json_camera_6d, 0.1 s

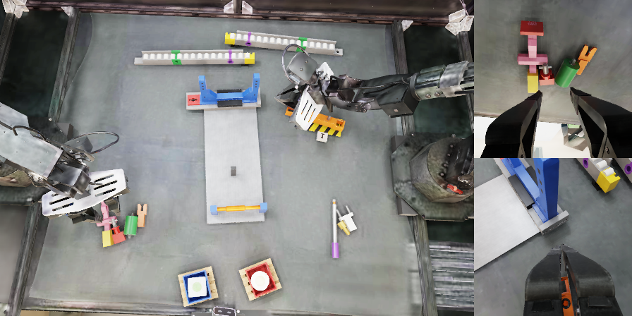R 99 -140 802, -67 -13 73, 44 -86 26, 0. L -260 115 700, 10 48 87, 94 -33 7, 31. Camera 784, 1 -29 -96
{"right": {"position": [0.099, -0.140, 0.802], "rotation": [-0.592, -0.497, -0.634, 0.443, -0.858, 0.259], "gripper": 0.000}, "left": {"position": [-0.260, 0.115, 0.700], "rotation": [-0.322, -0.813, 0.486, 0.942, -0.328, 0.074], "gripper": 0.031}}

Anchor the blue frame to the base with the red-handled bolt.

{"right": {"position": [0.099, -0.141, 0.802], "rotation": [-0.592, -0.498, -0.633, 0.444, -0.858, 0.260], "gripper": 0.000}, "left": {"position": [-0.270, 0.122, 0.709], "rotation": [-0.336, -0.803, 0.492, 0.939, -0.328, 0.105], "gripper": 0.032}}
